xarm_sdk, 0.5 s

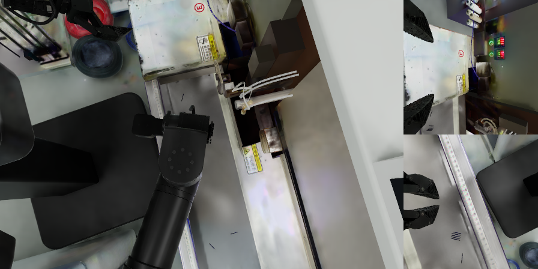R 295 -124 47, 0 1 -100, 46 89 1, 14. L 268 219 179, 81 -14 -57, -17 -99 1, 95. Camera 280 -243 887, 6 15 -99, 94 -34 0
right.set_servo_cartesian([295.0, -123.9, 46.6, 179.4, -0.4, 152.4])
right.set_gripper_position(127)
left.set_servo_cartesian([268.3, 219.3, 179.4, 179.1, -55.2, -9.0])
left.set_gripper_position(850)

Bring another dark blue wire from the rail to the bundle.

right.set_servo_cartesian([298.1, -266.1, 57.6, 179.9, 0.3, 163.2])
right.set_gripper_position(138)
